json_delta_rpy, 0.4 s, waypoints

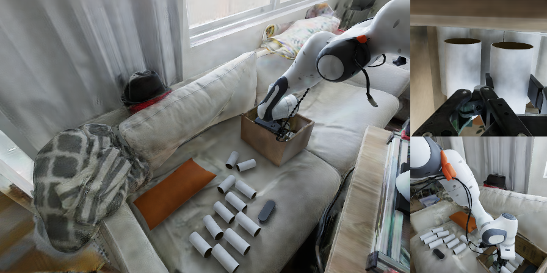R 489 -301 235, -15 3 -99, 96 -23 -16, 43. Camera 275 543 1071, 47 -54 -70, -79 -61 -6

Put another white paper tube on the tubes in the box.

{"arm": {"position": {"x": -0.5, "y": -1.4, "z": 0.3}, "rotation": {"roll": 0.1, "pitch": -0.3, "yaw": 0.5}, "grip": 0.10}}
